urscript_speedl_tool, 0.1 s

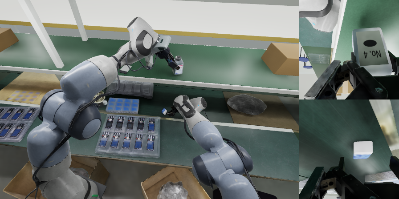R 181 928 706, -51 77 38, -60 0 -80, 78. L 168 473 696, 70 71 8, -14 2 99, 52. Camera 987, 1 75 67, 100 -2 0

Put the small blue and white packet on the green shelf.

speedl(in_tool([0.000, 0.000, 0.000, 0.00, 0.00, 0.00]), a=5) # right
rq_move(29) # right
speedl(in_tool([-0.006, -0.002, -0.009, 0.00, 0.00, 0.00]), a=5) # left
rq_move(220) # left
